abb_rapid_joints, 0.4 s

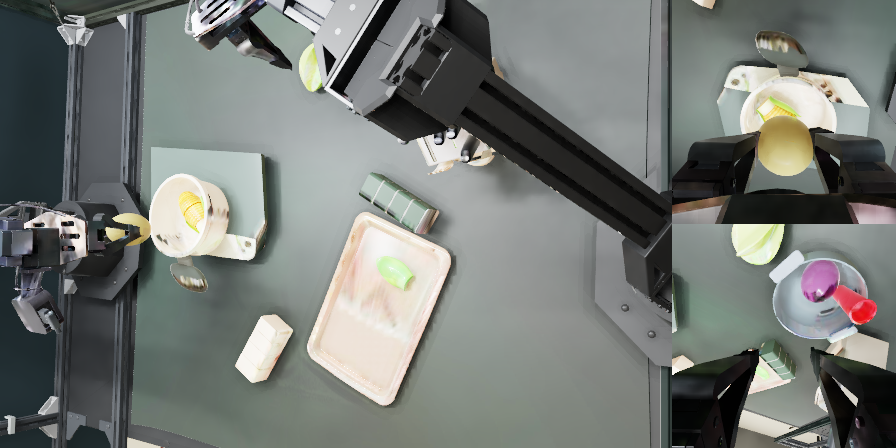R joints -35 34 -37 11 107 28, 231 -52 152, -36 -7 -93, 49 -86 -13, 43. L joints -5 -24 35 8 75 83, 9 212 177, 7 -8 -99, -2 100 -8, 33. Camera 0 -500 746, 4 55 -84, 4 -84 -55
T_ROB_R: MoveAbsJ [-34.5,33.9,-37.1,11.5,106.9,28.4], vmax, fine, tool0;
T_ROB_R: g_MoveTo 43.0;
T_ROB_L: MoveAbsJ [-5.0,-23.7,34.6,7.7,75.5,83.0], vmax, fine, tool0;
T_ROB_L: g_MoveTo 33.5;

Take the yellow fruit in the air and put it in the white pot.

T_ROB_R: MoveAbsJ [-34.1,33.6,-35.1,2.0,104.0,22.1], vmax, fine, tool0;
T_ROB_R: g_MoveTo 42.8;
T_ROB_L: MoveAbsJ [-1.8,-19.2,35.0,3.0,74.2,87.5], vmax, fine, tool0;
T_ROB_L: g_MoveTo 28.1;
